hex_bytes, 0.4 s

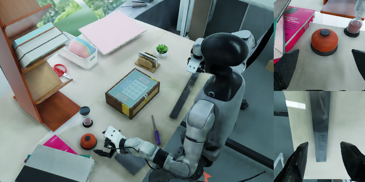R 297 944 950, 3 99 10, -88 -2 48, 51. L -151 959 549, -88 35 32, 35 1 94, 84. Camera 1012, 0 76 65, 100 0 0

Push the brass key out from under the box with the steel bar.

80E7FE7FF7FB7EB7EF671800800800800800800005
